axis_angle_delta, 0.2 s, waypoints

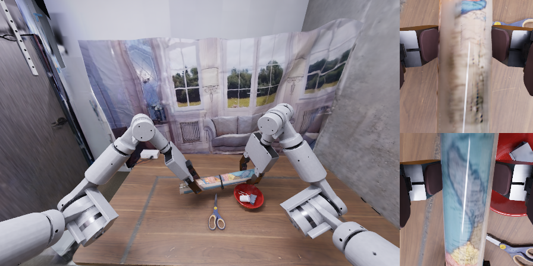R 630 -282 131, 27 5 -96, -94 -21 -28, 51. L 567 -10 130, 11 -49 -87, -98 -22 0, 51. Base. Camera 49 -3 717, 89 -2 -46, -2 -100 0

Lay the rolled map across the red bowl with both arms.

right position: -0.2 -1.4 -0.2; rotation: -0.59 -0.18 -0.79 0.3; gripper: 5.0
left position: -0.1 -1.3 -0.1; rotation: -0.70 0.23 -0.68 0.2; gripper: 4.9
